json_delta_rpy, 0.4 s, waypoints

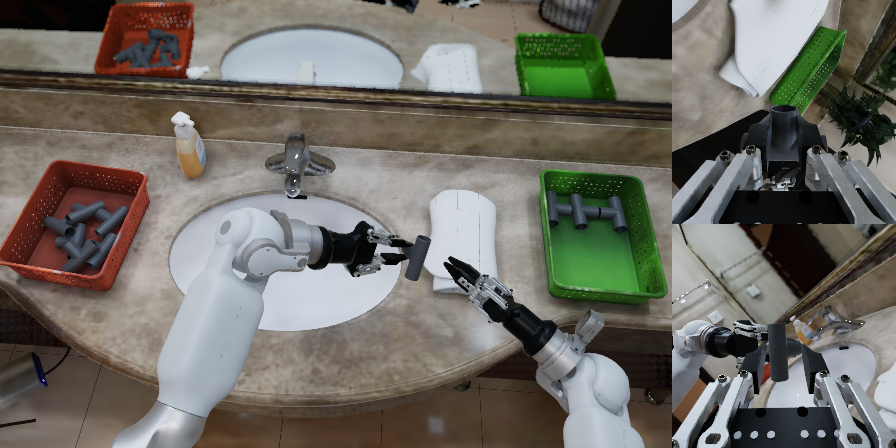R 558 -168 159, 57 79 21, 69 -32 -65, 39. L 589 -95 144, 33 -82 -48, 58 -22 78, 23. Camera 63 -14 1001, 55 5 -83, 8 -100 0

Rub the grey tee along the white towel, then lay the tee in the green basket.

{"right": {"position": {"x": 22.7, "y": 32.9, "z": 8.9}, "rotation": {"roll": 0.1, "pitch": 0.0, "yaw": 0.1}, "grip": 0.37}, "left": {"position": {"x": 0.3, "y": -15.0, "z": -5.2}, "rotation": {"roll": -1.4, "pitch": 2.5, "yaw": -2.0}, "grip": 0.00}}
